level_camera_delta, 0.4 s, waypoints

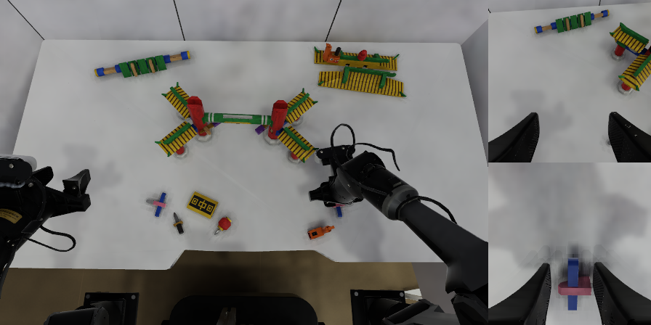R 220 727 140, 9 100 1, 98 -9 16, 35. L -303 520 135, 6 71 70, 100 0 -8, 59. Camera 750, 0 96 29, 100 0 0

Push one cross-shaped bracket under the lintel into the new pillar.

R500508505503502501499 L500500500500500500501
